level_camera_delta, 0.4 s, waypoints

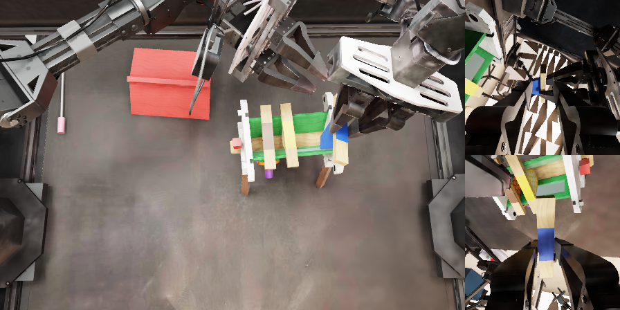R 137 428 126, -34 91 -24, 93 29 -23, 16. L 107 441 197, 73 11 -68, 35 -91 23, 22. Camera 705, -1 98 20, 100 1 0

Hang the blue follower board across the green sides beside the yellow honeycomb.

R500500500500500500484 L478499503501497504501
